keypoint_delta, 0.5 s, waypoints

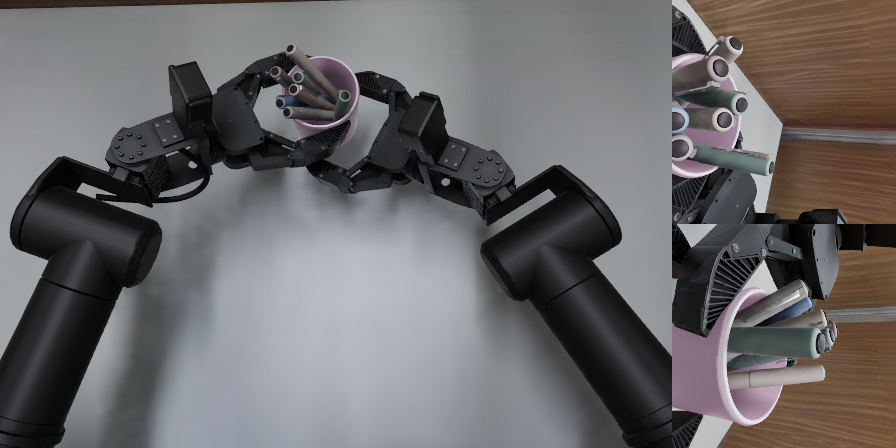R -68 614 260, -85 26 46, 48 0 88, 108. L -38 566 261, 86 27 44, 45 -1 -89, 90. Camera 719, -6 98 17, 100 6 0

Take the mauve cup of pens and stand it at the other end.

R496501502517499533484501470 L500500500493500514507500486
